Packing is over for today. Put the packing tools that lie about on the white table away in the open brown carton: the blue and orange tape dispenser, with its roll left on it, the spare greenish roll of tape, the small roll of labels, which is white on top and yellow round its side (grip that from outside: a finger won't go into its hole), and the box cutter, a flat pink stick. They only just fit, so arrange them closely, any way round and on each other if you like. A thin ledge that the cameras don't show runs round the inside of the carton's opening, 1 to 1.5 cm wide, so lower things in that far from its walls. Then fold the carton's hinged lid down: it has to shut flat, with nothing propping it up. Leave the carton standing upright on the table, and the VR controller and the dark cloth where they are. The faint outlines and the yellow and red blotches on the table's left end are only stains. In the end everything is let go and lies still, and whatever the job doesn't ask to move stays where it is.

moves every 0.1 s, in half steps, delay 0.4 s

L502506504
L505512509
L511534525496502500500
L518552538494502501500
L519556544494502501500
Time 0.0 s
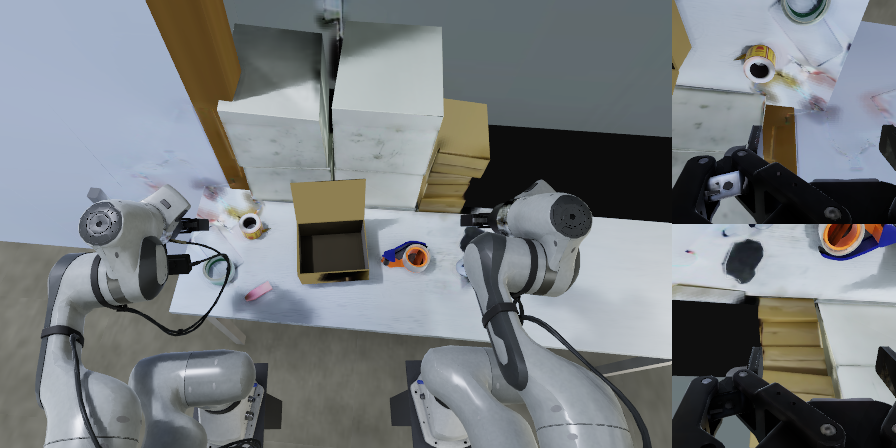C562 R584710363498589545400498500088e571662215 L402710360499590545400501496088e419663212

L519552542494502501500
L518552538492502499500
L521554542490504499500
L519552544490504501500
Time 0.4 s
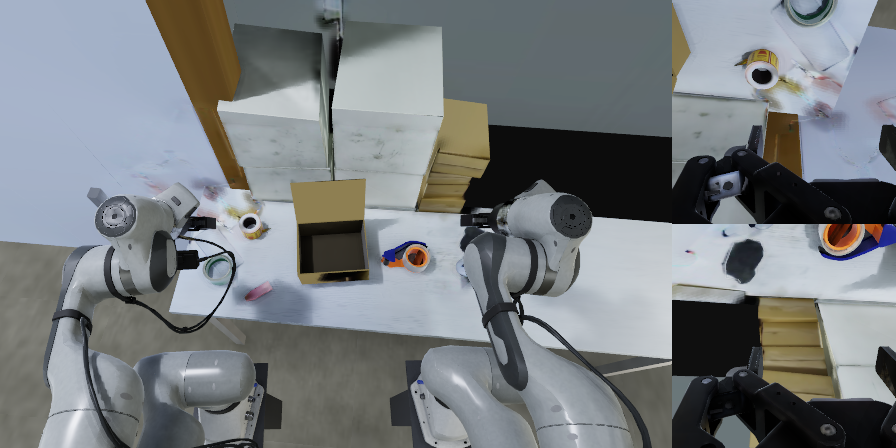C562 R584710363498589545400498500088e571662215 L405718365500591542400501497088e418657218

L517550542490504501500
L519552540490504501500
L519554542490504499500
L519552542490504499500
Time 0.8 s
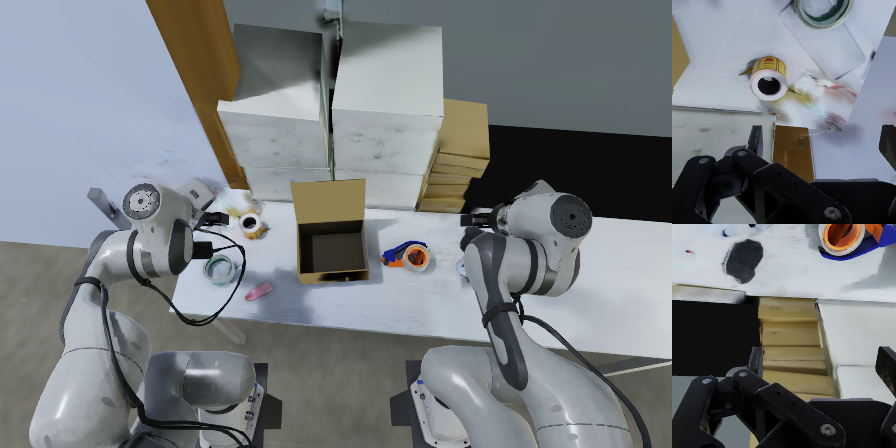C562 R584710363498589545400498500088e571662215 L408730373500593536400501500088e416646233

L519550542490504501500
L519552540490504501500
L519554542490502499500
L519554542490502499500
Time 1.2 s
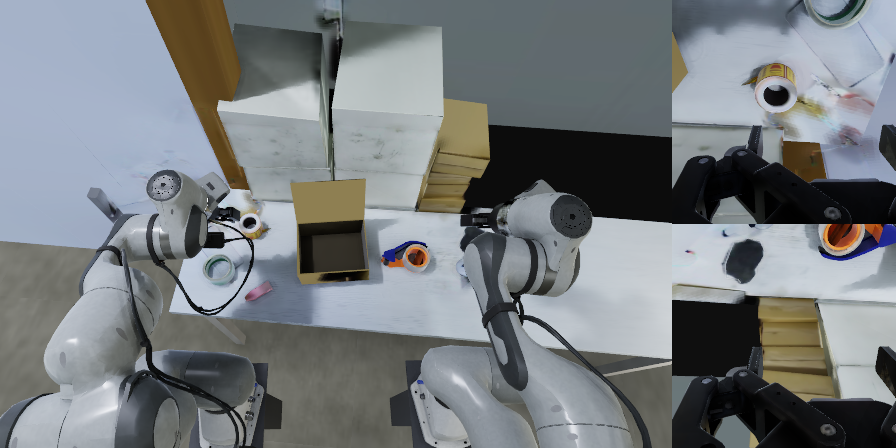C562 R584710363498589545400498500088e571662215 L412741381501596528400500502088e415639251

L519554540490504501500
L518556538490504501500
L516556538492504499500
L514556537492504499500
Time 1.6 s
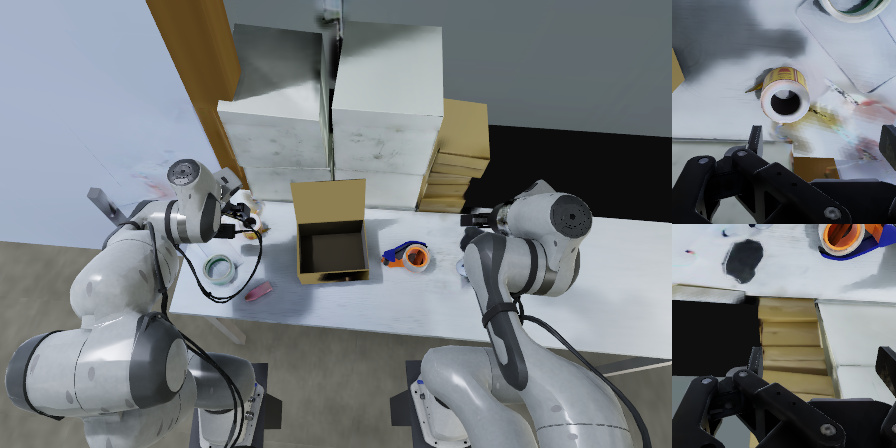C562 R584710363498589545400498500088e571662215 L416753389501598521400500505088e416636270

L514552531494502499500
L513544527496502500500
L510536521
L505518511
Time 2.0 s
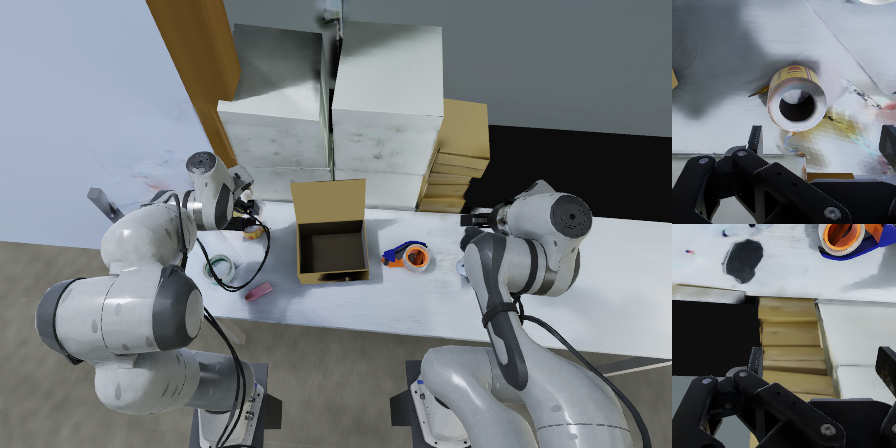C562 R584710363498589545400498500088e571662215 L419765396501599514400500508088e418637288

L503516508
L505518506
L505524506
L505520506
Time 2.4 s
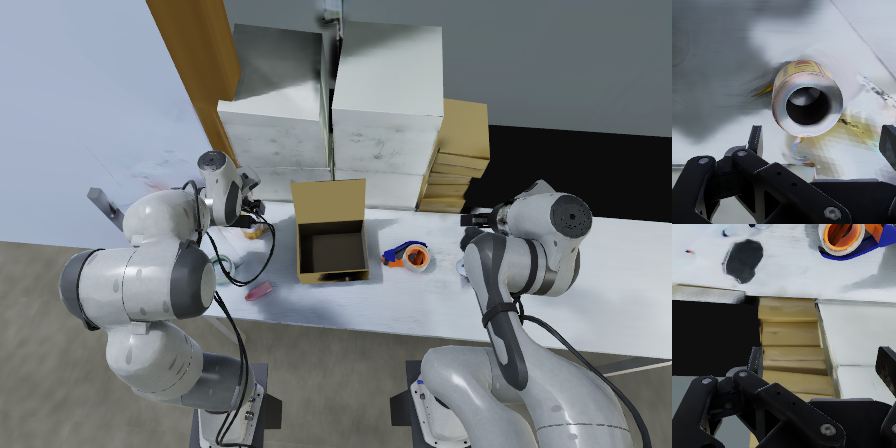C562 R584710363498589545400498500088e571662215 L421773401501599511400500509088e420640299

L503512506
L503512506
L503516506
L503516506
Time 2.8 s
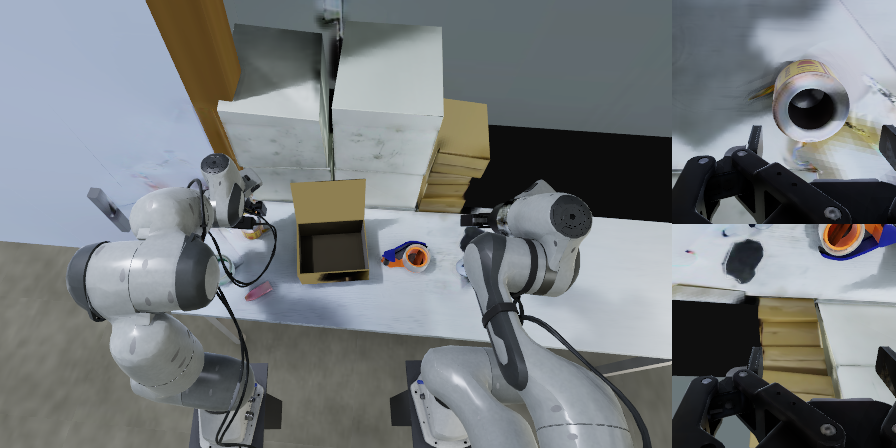C562 R584710363498589545400498500088e571662215 L422777402501599511400500509088e421641303

L502510504
L502504502
hold
hold
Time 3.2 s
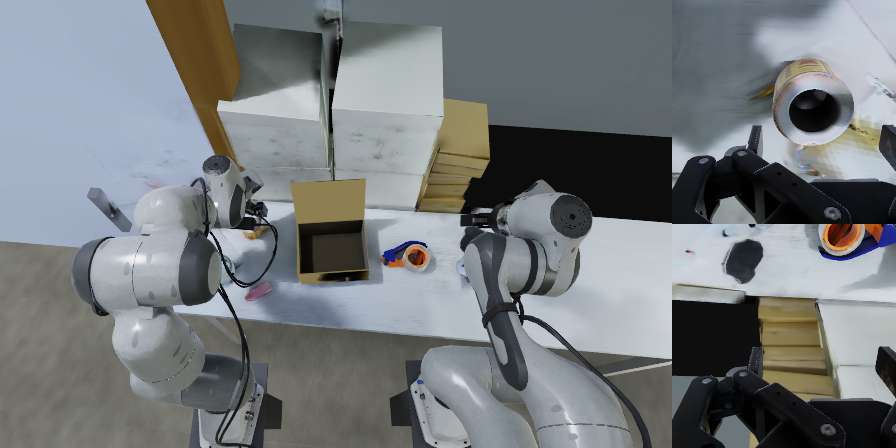C562 R584710363498589545400498500088e571662215 L422780403501599511400500509088e421642305

R500500500500500500460 L502514500
R500500500500500500460 L502530498
R500500500500500500460 L500544498
R500500500500500500460 L500544500
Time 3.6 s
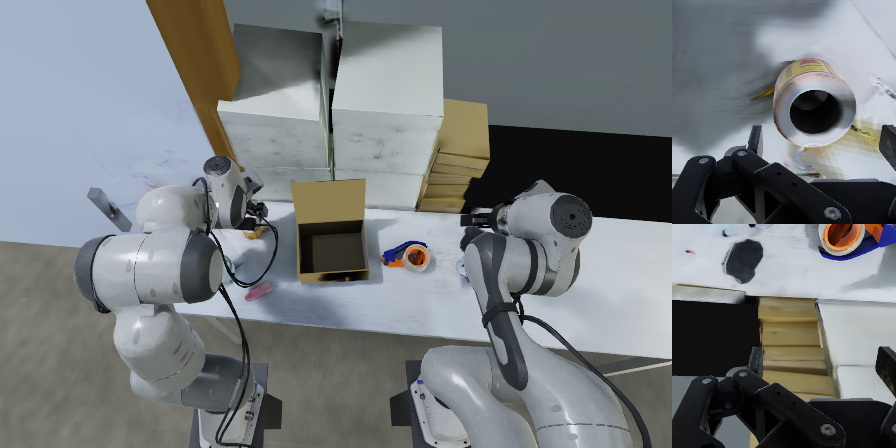C562 R584710363498589545400498500088e571662215 L422781403501599511400500509088e421642306

R500500500500500500462 L500534502
R500500500500500500472 L500526502
R500500500500500500482 L500516502
R500500500500500500492 L500512500
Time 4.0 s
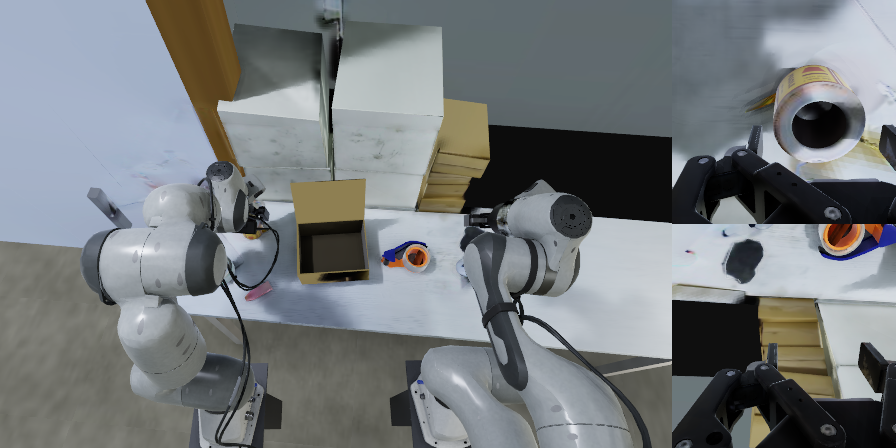C562 R584710363498589545400498500061e571662215 L422787402501599511400500509088e422644310

L500506500498500500460
L500502500498500500460
L500500502498500500460
L500502500500500500460
